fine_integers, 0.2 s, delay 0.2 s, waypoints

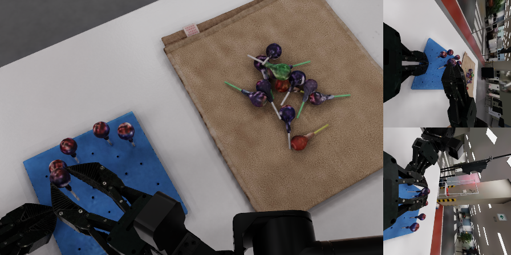R 499 101 109, 87 46 -17, 45 -89 -10, 27. L 491 146 27, 28 -73 -62, -94 -34 -3, 0. Camera 236 38 745, 36 -19 -91, -46 -89 0
49916,10079,10937,-21119,-4180,-17331,2654,49109,14625,2692,20013,-14309,9973,0

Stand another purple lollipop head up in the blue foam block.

50198,12601,9018,-19553,-5736,-17681,0,48362,15315,1045,20412,-14256,9534,0
